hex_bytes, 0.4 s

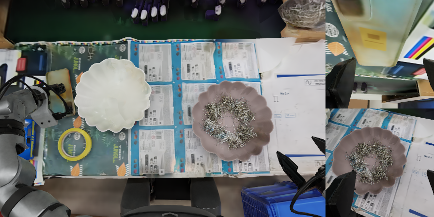R 276 493 14, -33 58 74, 93 5 37, 80. L -366 652 193, -11 89 45, -97 1 -26, 79. Camera 697, -3 98 20, 100 3 0

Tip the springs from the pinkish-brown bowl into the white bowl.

80080080080080080000086198759677965758F000
